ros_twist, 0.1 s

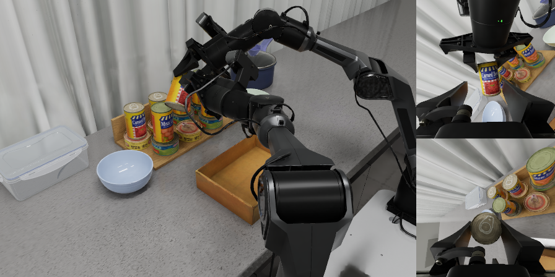R 472 50 236, 59 55 -60, -6 -71 -71, 53. L 405 83 241, 97 -16 -18, -24 -61 -76, 67. Camera -145 590 623, 58 -58 -57, -71 -71 0

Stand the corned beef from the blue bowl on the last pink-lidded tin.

right_twist: {linear: {x: 0.023, y: -0.061, z: -0.063}, angular: {x: -0.66, y: -0.12, z: -0.03}}
right_gripper: {position: 0.013}
left_twist: {linear: {x: -0.146, y: 0.017, z: 0.021}, angular: {x: -0.01, y: 0.04, z: -0.03}}
left_gripper: {position: 0.068}
